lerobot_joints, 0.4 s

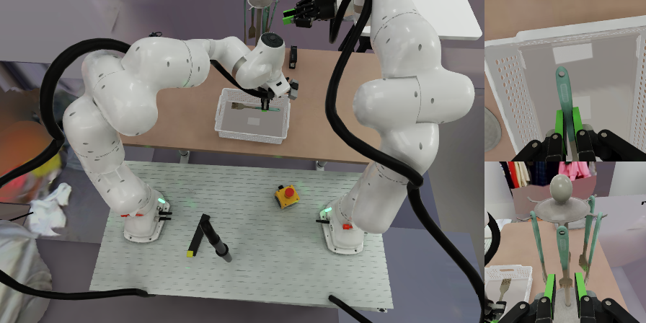R joints 66 12 -64 -105 81 99 -105, 601 -120 335, 8 92 -38, 100 -9 0, 28. L joints -45 14 -5 -111 3 126 42, 390 -62 83, 1 0 -100, -100 4 -1, 13. Camera -258 -5 980, 40 2 -91, 6 -100 0
{"right_j1.pos": 65.9, "right_j2.pos": 11.9, "right_j3.pos": -64.4, "right_j4.pos": -105.1, "right_j5.pos": 81.2, "right_j6.pos": 99.3, "right_j7.pos": -105.3, "right_grip.pos": 32, "left_j1.pos": -45.0, "left_j2.pos": 14.2, "left_j3.pos": -5.4, "left_j4.pos": -111.0, "left_j5.pos": 3.0, "left_j6.pos": 126.3, "left_j7.pos": 42.1, "left_grip.pos": 15}

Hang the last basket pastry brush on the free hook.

{"right_j1.pos": 65.7, "right_j2.pos": 7.8, "right_j3.pos": -68.2, "right_j4.pos": -101.1, "right_j5.pos": 63.9, "right_j6.pos": 97.8, "right_j7.pos": -98.8, "right_grip.pos": 31, "left_j1.pos": -41.8, "left_j2.pos": 1.8, "left_j3.pos": -4.7, "left_j4.pos": -114.7, "left_j5.pos": -5.1, "left_j6.pos": 124.5, "left_j7.pos": 41.8, "left_grip.pos": 0}
